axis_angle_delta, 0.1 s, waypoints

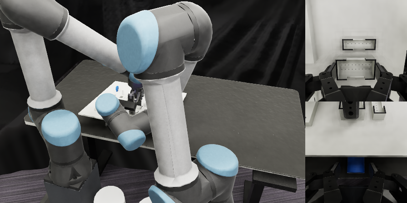R 218 117 31, 50 0 -87, -1 -100 -1, 52. L 335 121 74, -20 0 -98, -98 1 20, 64. Camera -619 -251 840, 78 24 -58, 30 -95 0

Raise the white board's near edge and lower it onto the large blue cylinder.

right position: -3.6 0.1 2.3; rotation: -0.60 -0.20 -0.78 0.4; gripper: 5.2
left position: -0.1 0.0 -0.1; rotation: -0.14 -0.96 -0.25 0.5; gripper: 2.4
